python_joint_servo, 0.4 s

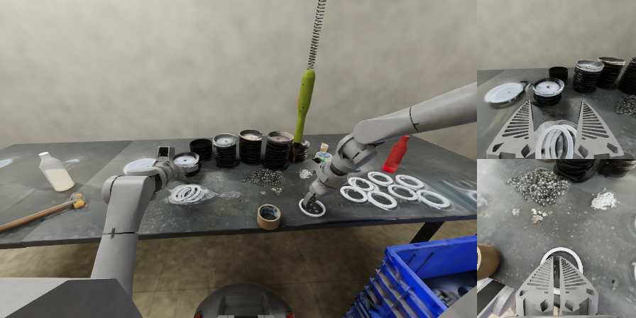R joints 31 -49 -147 -94 116 -33 -8, 330 -272 20, 31 13 -94, 40 -92 0, 12. L joints 80 4 -6 -124 -1 64 -5, 436 278 145, 91 0 -42, 0 -100 -1, 118. Base. Camera -233 24 567, 87 0 -50, 0 -100 -1
right.servo_j([0.544, -0.857, -2.560, -1.647, 2.023, -0.579, -0.132])
right.gripper.move(0.012)
left.servo_j([1.399, 0.076, -0.096, -2.173, -0.025, 1.113, -0.094])
left.gripper.move(0.118)
base.move(0.000, 0.000, 0.000)

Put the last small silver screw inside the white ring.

right.servo_j([0.626, -0.908, -2.578, -1.717, 2.028, -0.618, -0.149])
right.gripper.move(0.015)
left.gripper.move(0.119)
